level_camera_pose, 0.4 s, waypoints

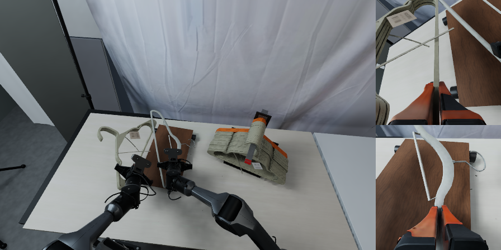R -44 870 522, -2 63 78, 100 6 -3, 5. L -213 787 432, -17 59 79, 84 51 -20, 6. Camera 946, 2 75 66, 100 -2 0
R489718380498563578600506497005 L447697358483559579584551480006

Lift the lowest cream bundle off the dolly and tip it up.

R490722380501564577600500499000 L449693360485555582583553479000
